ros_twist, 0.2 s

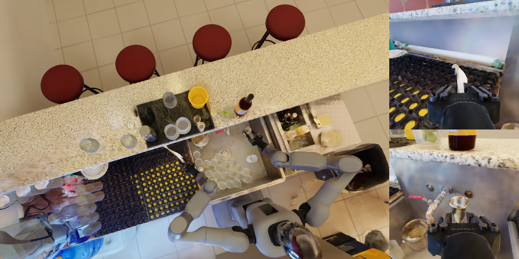R 575 -91 499, 82 28 -50, 32 -95 0, 34. L 534 420 437, 83 47 -31, 50 -87 0, 18. Camera 449 338 1949, 17 -5 -98, -29 -96 0

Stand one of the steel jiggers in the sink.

right_twist: {linear: {x: 0.015, y: -0.013, z: -0.052}, angular: {x: 0.00, y: -0.02, z: -0.10}}
right_gripper: {position: 0.000}
left_twist: {linear: {x: 0.000, y: 0.004, z: -0.033}, angular: {x: 0.00, y: 0.00, z: 0.00}}
left_gripper: {position: 0.000}
